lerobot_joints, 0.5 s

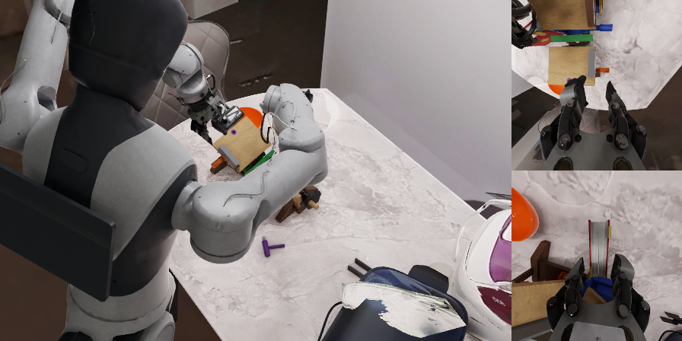R joints 0 -81 -19 -47 20 31 42, 623 -89 104, 41 5 -91, 10 -99 -1, 53. L joints -43 -73 53 -99 12 -26 -17, 430 64 212, 14 -28 -95, -95 23 -20, 32. Camera -613 -669 1398, 60 35 -72, 50 -87 0
{"right_j1.pos": 0.3, "right_j2.pos": -80.8, "right_j3.pos": -18.9, "right_j4.pos": -46.8, "right_j5.pos": 19.5, "right_j6.pos": 30.9, "right_j7.pos": 41.7, "right_grip.pos": 44, "left_j1.pos": -43.1, "left_j2.pos": -72.8, "left_j3.pos": 53.1, "left_j4.pos": -99.1, "left_j5.pos": 12.1, "left_j6.pos": -26.3, "left_j7.pos": -17.3, "left_grip.pos": 27}

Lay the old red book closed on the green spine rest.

{"right_j1.pos": -1.4, "right_j2.pos": -83.2, "right_j3.pos": -19.2, "right_j4.pos": -41.6, "right_j5.pos": 18.9, "right_j6.pos": 27.9, "right_j7.pos": 41.1, "right_grip.pos": 45, "left_j1.pos": -43.1, "left_j2.pos": -72.8, "left_j3.pos": 53.1, "left_j4.pos": -99.1, "left_j5.pos": 12.1, "left_j6.pos": -26.3, "left_j7.pos": -17.3, "left_grip.pos": 27}
